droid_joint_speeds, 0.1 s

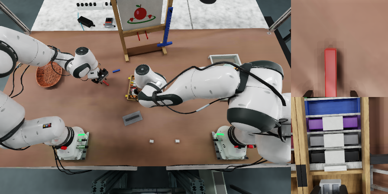R joints 75 32 -13 -108 11 141 64, 284 43 58, 0 1 -100, -12 -99 -1, 23. L joints 13 20 -27 -142 27 159 90, 443 381 15, 0 0 -100, -78 63 0, 45. Camera -58 18 928, 36 1 -93, 0 -100 -1

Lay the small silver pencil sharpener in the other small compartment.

[-0.02, 0.06, 0.02, -0.03, 0.02, 0.08, -0.04, 1.00, 0.00, 0.00, 0.00, 0.00, 0.00, 0.00, 0.00, 0.51]
